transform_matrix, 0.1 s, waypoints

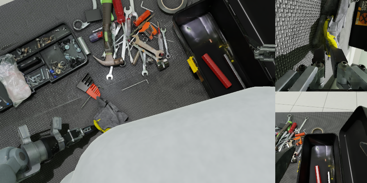R 293 -342 375, 77 19 -60, 23 -97 0, 101. L 191 151 34, 16 -86 -48, 12 -47 88, 9. Camera 98 32 1186, 15 -4 -99, -27 -96 0
right matrix: 0.588 0.232 0.775 0.293 0.138 -0.973 0.186 -0.342 0.797 -0.003 -0.604 0.375; gripper: 0.101
left matrix: 0.980 0.122 0.157 0.191 0.196 -0.467 -0.862 0.151 -0.032 0.876 -0.481 0.034; gripper: 0.009

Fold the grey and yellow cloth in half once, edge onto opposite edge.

left matrix: 0.980 0.120 0.157 0.192 0.195 -0.471 -0.861 0.153 -0.029 0.874 -0.485 0.033; gripper: 0.022
